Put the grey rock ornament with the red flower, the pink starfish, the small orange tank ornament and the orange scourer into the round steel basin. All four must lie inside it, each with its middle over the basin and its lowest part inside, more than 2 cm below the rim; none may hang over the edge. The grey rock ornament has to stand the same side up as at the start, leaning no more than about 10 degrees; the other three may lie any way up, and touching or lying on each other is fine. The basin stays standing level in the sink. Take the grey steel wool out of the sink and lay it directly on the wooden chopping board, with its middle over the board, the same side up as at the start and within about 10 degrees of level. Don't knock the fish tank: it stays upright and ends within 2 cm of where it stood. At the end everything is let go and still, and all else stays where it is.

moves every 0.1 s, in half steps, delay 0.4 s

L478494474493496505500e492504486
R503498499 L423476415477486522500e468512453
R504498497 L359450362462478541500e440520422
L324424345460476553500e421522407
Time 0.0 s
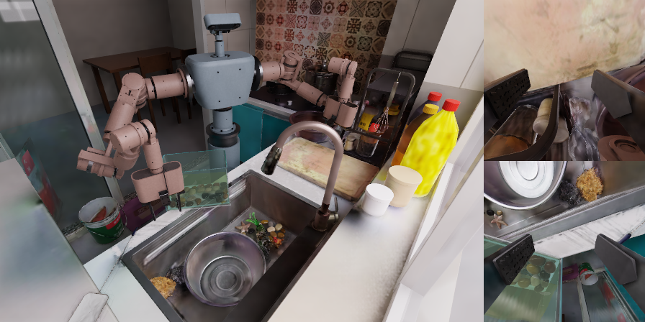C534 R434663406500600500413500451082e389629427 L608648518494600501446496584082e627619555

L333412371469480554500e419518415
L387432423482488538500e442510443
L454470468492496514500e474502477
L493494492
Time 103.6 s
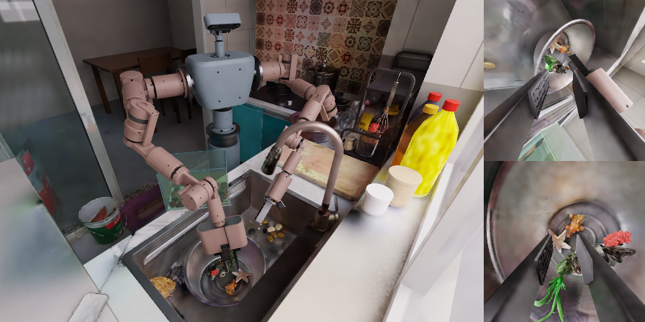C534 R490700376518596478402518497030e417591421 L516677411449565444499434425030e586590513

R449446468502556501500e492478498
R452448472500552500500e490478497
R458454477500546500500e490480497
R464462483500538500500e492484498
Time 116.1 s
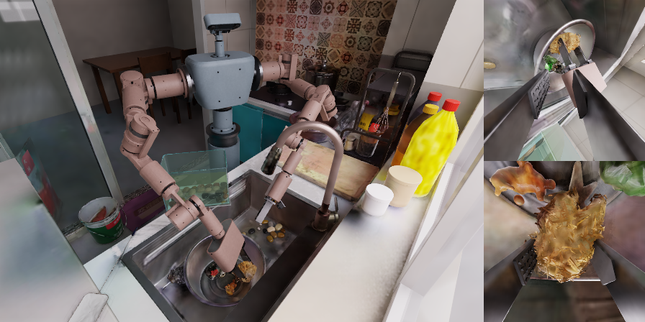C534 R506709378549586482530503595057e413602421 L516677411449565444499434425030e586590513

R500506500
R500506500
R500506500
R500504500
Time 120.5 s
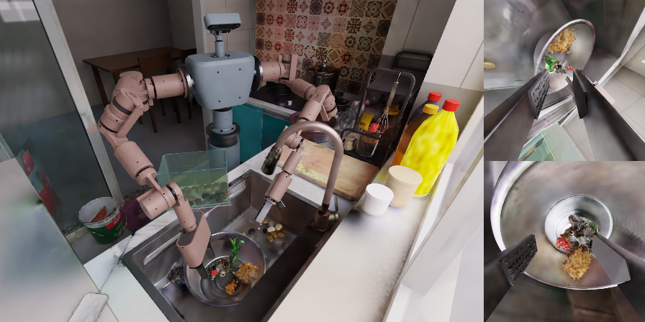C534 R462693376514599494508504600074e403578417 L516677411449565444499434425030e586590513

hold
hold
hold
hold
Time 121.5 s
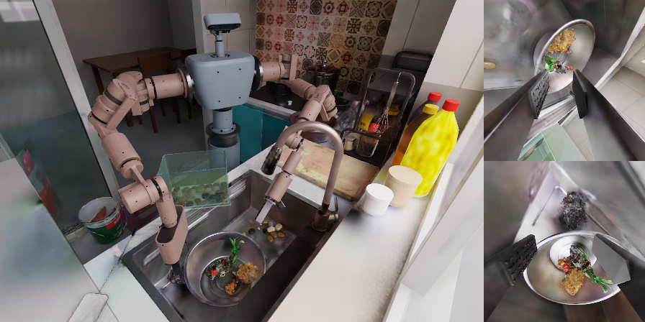C534 R447695378501600502505498600074e401576417 L516677411449565444499434425030e586590513

hold
hold
R501512498500500500505
R502524496499502497505
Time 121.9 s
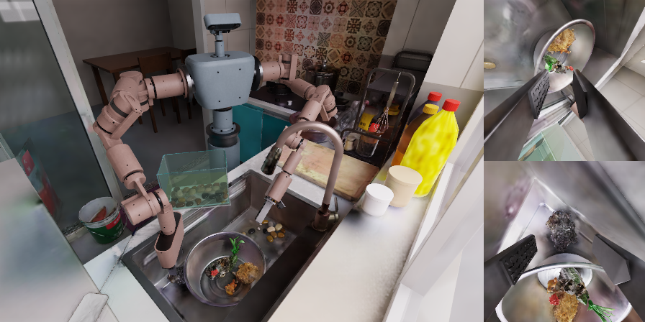C534 R442701383497600506505494600074e402582417 L516677411449565444499434425030e586590513

R503528499
R503528499499504497500
R504530497
R504530497499504497500
R503526499
R500524500
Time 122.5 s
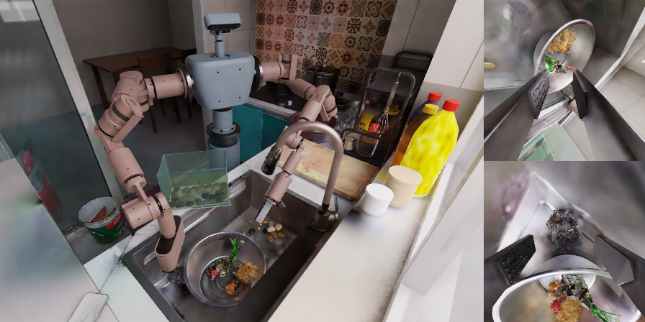C534 R443707381499600505507495600079e402585417 L516677411449565444499434425030e586590513

R500522500
R501522503
R501520503
R501516503
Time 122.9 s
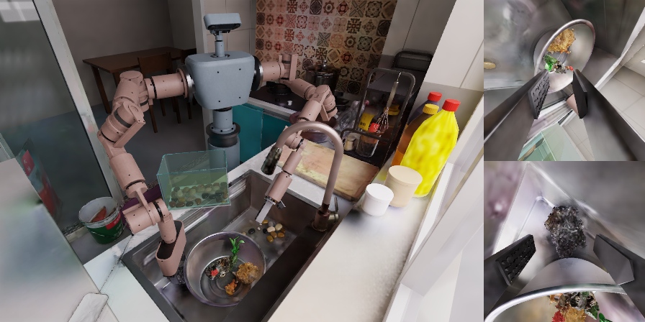C534 R443712381500600504509496600079e403590417 L516677411449565444499434425030e586590513

R501514503
R500512500
R500510500
R499512502
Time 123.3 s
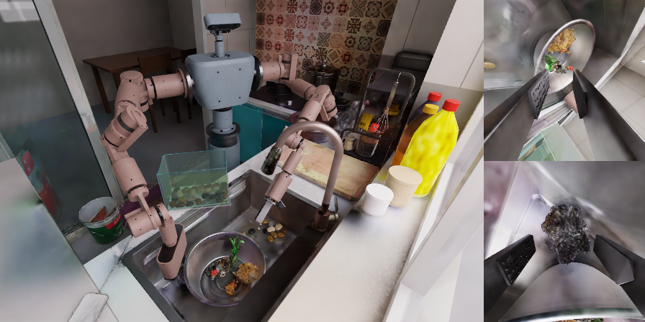C534 R444716381500600505509496600079e403592417 L516677411449565444499434425030e586590513

R499512502
R502510501
R502508501
R502506501
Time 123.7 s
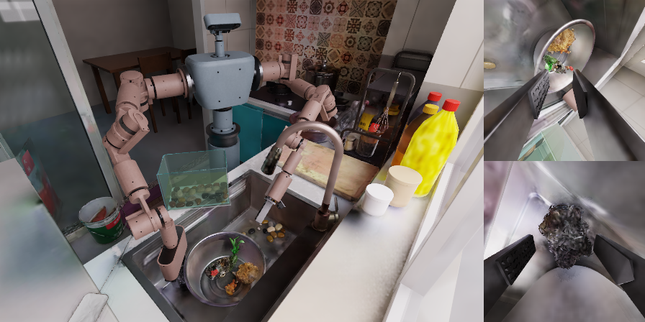C534 R443718381500600505509496600079e404594418 L516677411449565444499434425030e586590513

R500506500
R500506500
R499506502
R500506500
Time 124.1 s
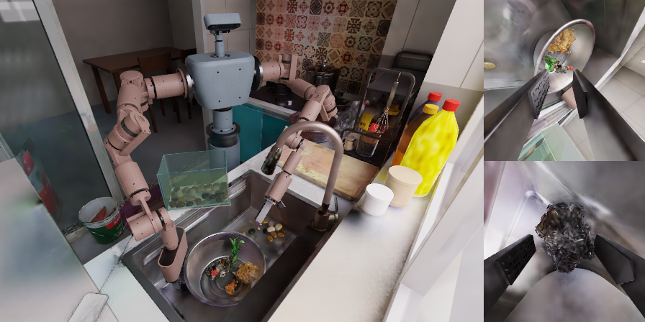C534 R444720381500600505509496600079e405596418 L516677411449565444499434425030e586590513

R500506500
R501506503
R502504501
R500504500
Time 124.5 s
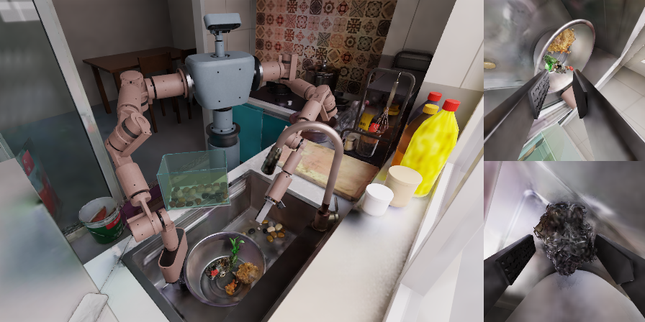C534 R444721381500600504509496600079e405597418 L516677411449565444499434425030e586590513

R500504500
R500506500
R500506500
R499504502
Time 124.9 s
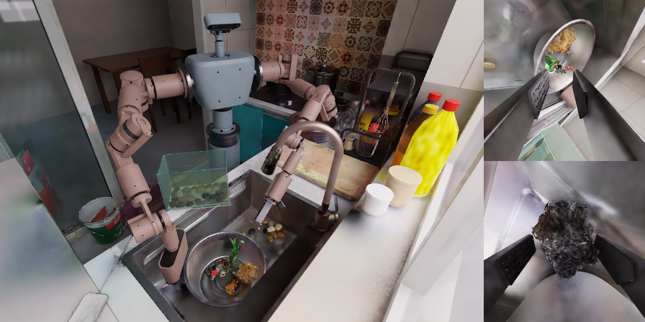C534 R444722381500600504509496600079e405598418 L516677411449565444499434425030e586590513

R501504503
hold
hold
hold
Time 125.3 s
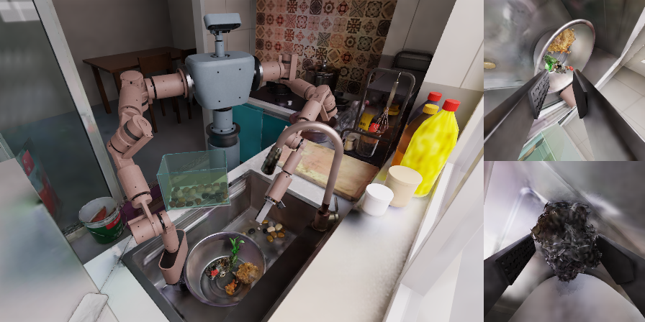C534 R444723381500600504509496600079e405599418 L516677411449565444499434425030e586590513

hold
R501500498501500498495
R500500500501500498495
R500500500500502500489
R498500499500500500489
R500500500500500500489
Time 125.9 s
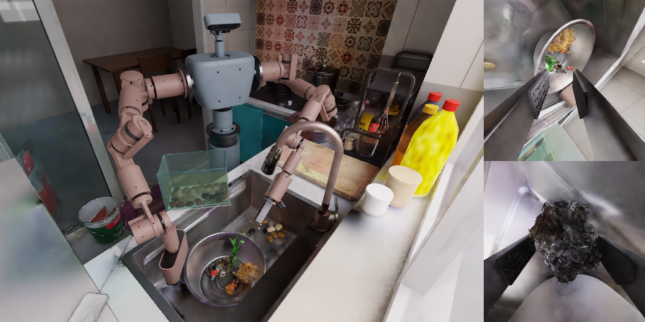C534 R444723381500600505508495600076e405599419 L516677411449565444499434425030e586590513

R500500500500500500489
R500500500500500500489
R500500500500500500489
R500500500500500500489
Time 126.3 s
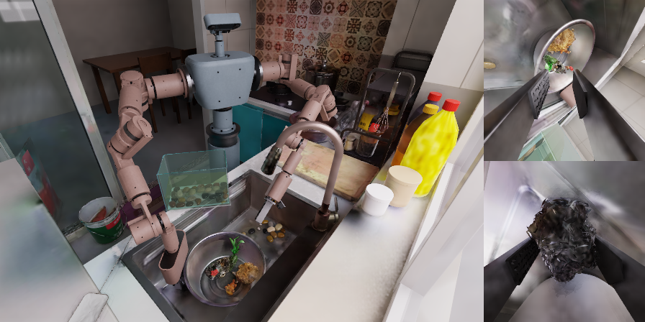C534 R444723381500600505509495599060e405599419 L516677411449565444499434425030e586590513

R500500500500500500489
R500500500500500500489
R500500500500500500489
R500500500500500500495
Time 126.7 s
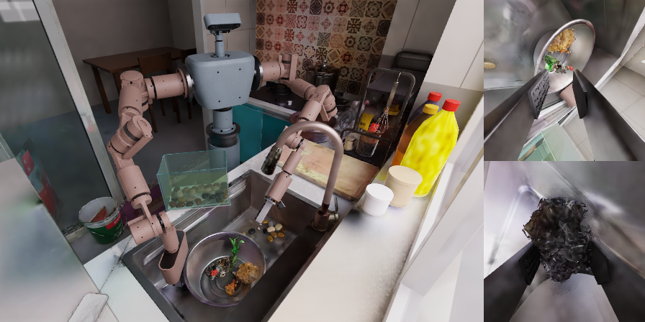C534 R444723381500600505509495599047e405599419 L516677411449565444499434425030e586590513

R500500500500500500495
R497490494500500500495
R491480488500500500505
R491476484
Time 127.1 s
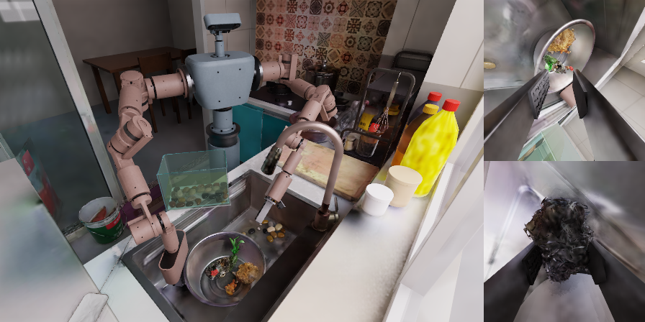C534 R444723381500600505509495599046e405599418 L516677411449565444499434425030e586590513

R491478484501500503500
R492478486
R492478486
R490476485
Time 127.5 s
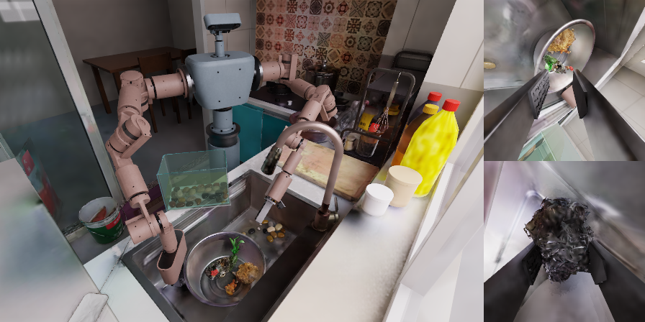C534 R442720379500600505509495599046e405598418 L516677411449565444499434425030e586590513

R494484490
R498494495
hold
hold
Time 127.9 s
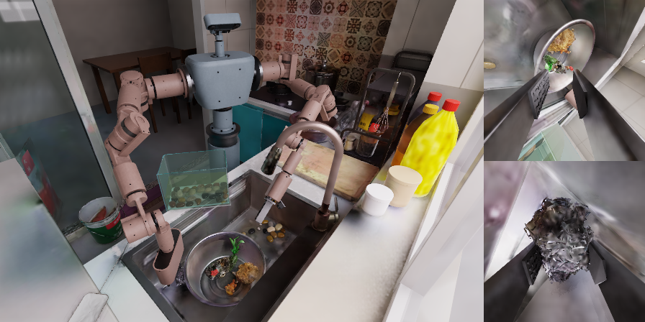C534 R440716377499600505508495599046e404596418 L516677411449565444499434425030e586590513

hold
L509498505501502498500e504494500
L530490516506504489500e514472503
L560480532512508482500e523442508
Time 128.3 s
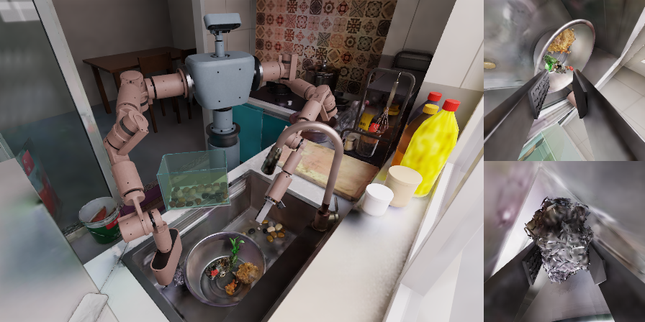C534 R440715376499600505509495599045e404595418 L516677411449565444499434425030e587588513

L590464549515512472500e529416514
L615450565522508469500e533396523
L632436579523510462500e533386532
L644422592525508461500e532382542
L643414598525504463500e525386550
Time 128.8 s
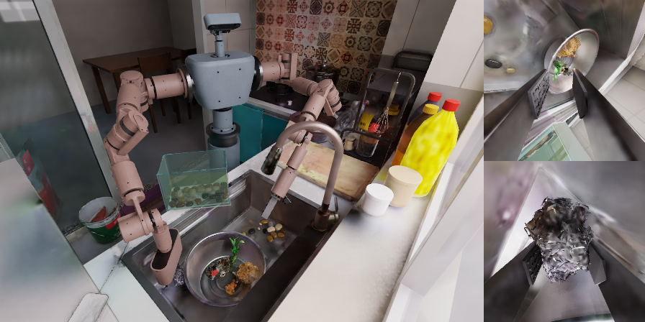C534 R440715376499600505509495600045e404595418 L527674418455576453487442420030e591578515

L631414598523500467500e521396554
L612420591520500472500e515414552
L585434574515500481500e508434543
L549458545508498489500e505460528
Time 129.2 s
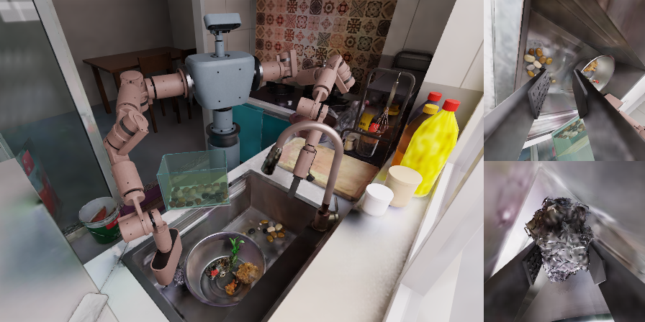C534 R440715376499600505509495600045e404595418 L556660438476593471468465412030e597556522

L519482515503498495500e501486510
L504496502
hold
hold
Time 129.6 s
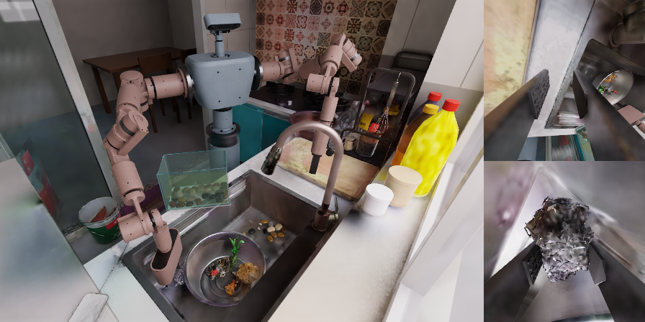C534 R440715376499600505509495600045e404595418 L574647454491598483465481409030e599542530

hold
R498496499499496502500e500496500
R495478497501488503500e499484497
R492454493501476503500e496470495
R486434488500466504500e491456495
R479414484501458507500e491446495
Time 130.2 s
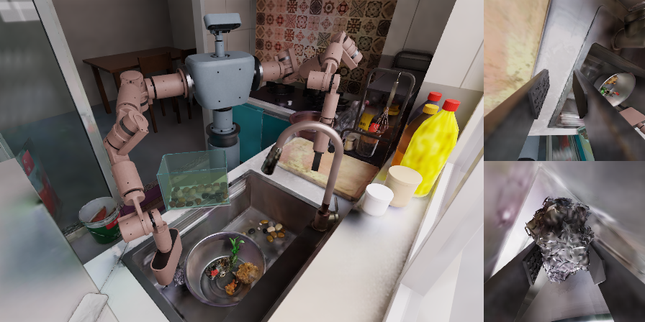C534 R440715376499600505508495600045e404594417 L574647454492598483465481408030e599541531

R476398482502452508500e488438498
R471388482501448510500e485432499
R467380482501446510500e481428501
R463374484503444511500e479426505
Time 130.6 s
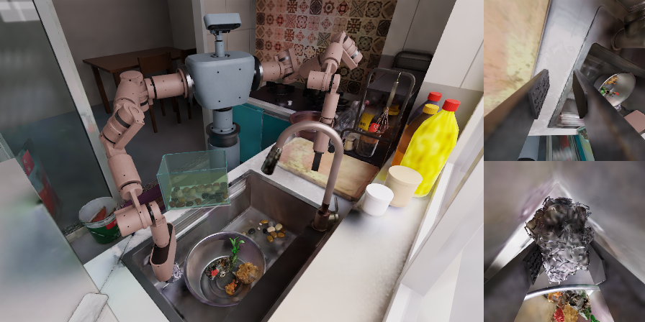C534 R436699373492600505477493597045e402585417 L574647454492598483465481408030e599541531

R459374487502448513500e477428508
R460378490502450513500e476430510
R462384491503454511500e477438513
R464398494501462510500e479446514
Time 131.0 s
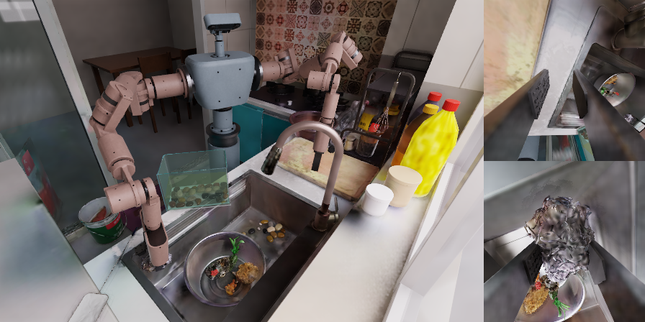C534 R429677371484599503443488582045e399573417 L574647454492598483465481408030e599541531

R468416496501470510500e482456513
R476436498501478507500e488468509
R488462498500488504500e492482507
R495486497e499494502
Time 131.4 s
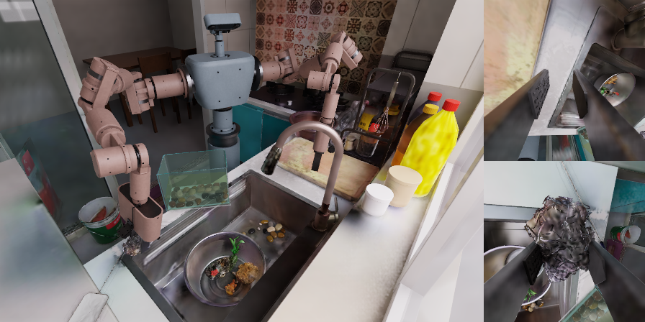C534 R420652370474596498419479554045e395560420 L574647454492598483465481408030e599541531

hold
hold
hold
hold
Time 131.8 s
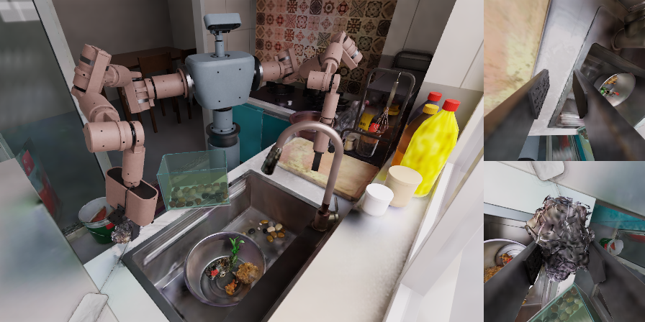C534 R418645370471596496415476547045e393555421 L574647454492598483465481408030e599541531

R508502502501496498500e503500499
R529508505501486498505e512504500
R561518510503470499500e528510499
R591528520505454498500e544514499
R620538531506444497500e556518501
R642546545507432495500e564524503
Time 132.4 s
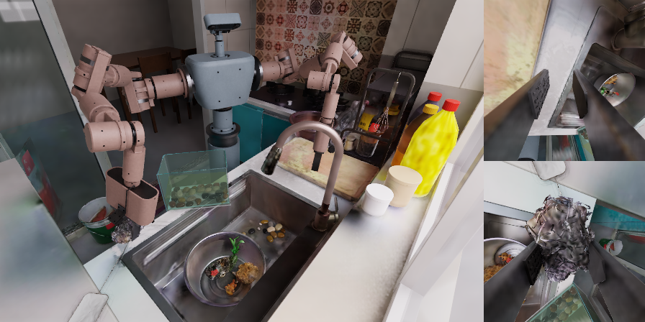C534 R420645370472596495413476543045e395556421 L574647454492598483465481408030e599541531

R662550566510422494500e571528507
R678554588511414492500e580532512
R689556612510408490500e584536518
R693552639509404487500e585540523
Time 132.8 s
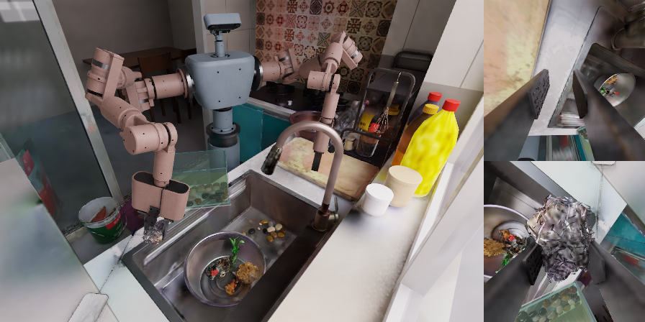C534 R444653376478597489403478502044e405559421 L574647454492598483465481408030e599541531

R695548665509402484500e587542529
R687540688510402482500e587544536
R674528708509402480500e585546541
R660514721508406477500e578544545
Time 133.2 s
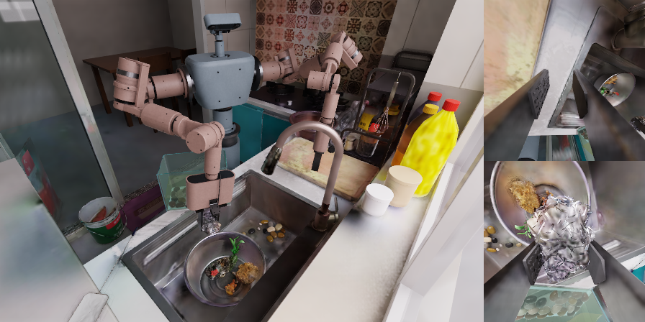C534 R488665402497599487430488430044e424568426 L574647454492598483465481408030e599541531

R640500729507410474500e574542549
R618488728508418473500e565538549
R595476718506426472500e557534549
R574468699505436473500e549530547
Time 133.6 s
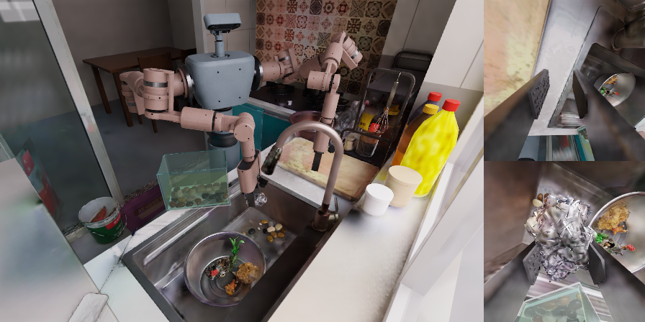C534 R524670446519598498495499400044e440576434 L574647454492598483465481408030e599541531

R556464674504446475500e541524543
R539466642505456478500e531520535
R524472602504468484500e521514525
R511484559502484492500e514508517
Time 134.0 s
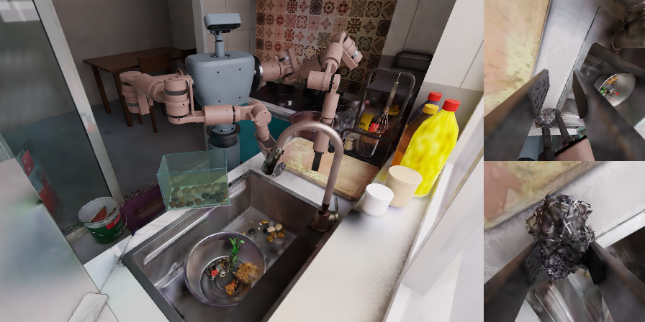C534 R542665484534593515542499409044e450582442 L574647454492598483465481408030e599541531

R504494523e505504507
R502498505
hold
hold
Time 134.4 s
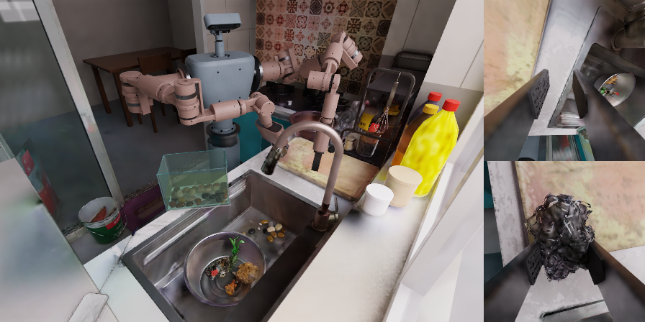C534 R548660506540588526562495422044e456585447 L574647454492598483465481408030e599541531

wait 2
R500506500
R500508500
R502508501
R502508501
R501508503
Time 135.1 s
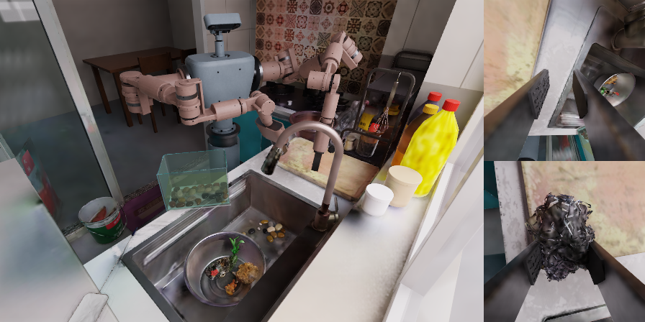C534 R548660507540588526563494422044e456586448 L574647454492598483465481408030e599541531

R502508501497500501500
R502506501
R500504500e503520504
R500504500e501522503
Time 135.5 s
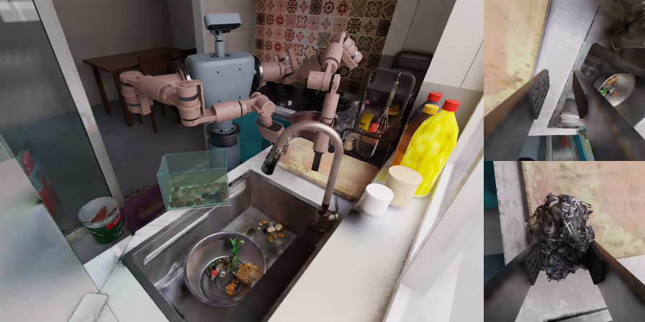C534 R548661508540588526563494423044e457587448 L574647454492598483465481408030e599541531

R501506503
R502504501
R500504500
R500506500
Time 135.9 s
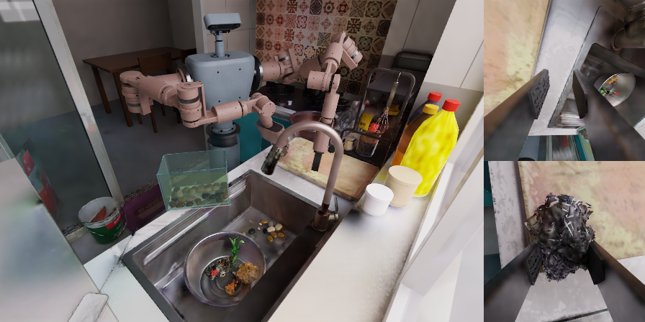C534 R549663508540588525563494422044e457589449 L574647454492598483465481408030e599541531

R502506501499500502500
R502504501
R501504503e502516505
R500506500e501518503
